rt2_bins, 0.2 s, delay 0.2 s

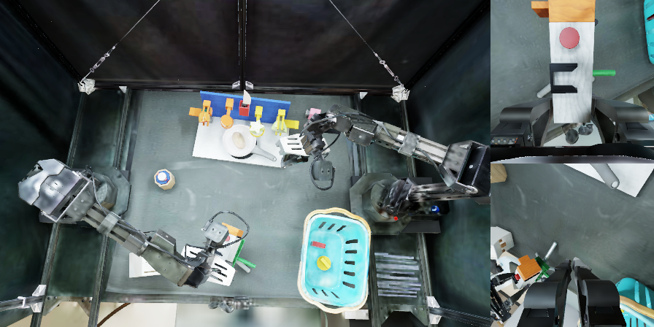R 70 -129 213, -30 40 -87, 19 -86 -47, 0. L -202 44 131, 11 -31 -94, -37 -89 25, 40. Camera -192 -20 1043, 30 0 -95, 3 -100 1

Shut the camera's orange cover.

0 128 128 128 128 128 128 255 128 126 127 142 127 126 255
